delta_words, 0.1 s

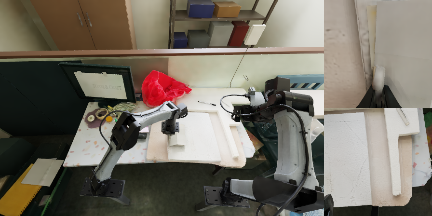R 378 496 369, 2 89 46, 100 1 -6, 98. L 55 746 421, 2 100 0, 100 -2 -3, 8. Camera 814, 1 76 65, 100 -1 0

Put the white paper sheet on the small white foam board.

R right 0 L left 2 away 4 tipaway 1 close 6
